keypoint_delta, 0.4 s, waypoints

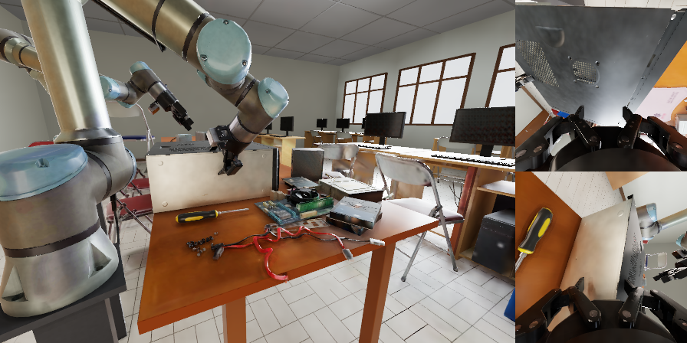R -133 123 650, -54 59 60, -40 -81 43, 82. L -302 20 937, 64 77 2, -39 31 87, 82. Camera 271, 0 24 97, 100 0 0

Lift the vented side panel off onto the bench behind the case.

R496498509501500499500501499 L500500500498501504502499496
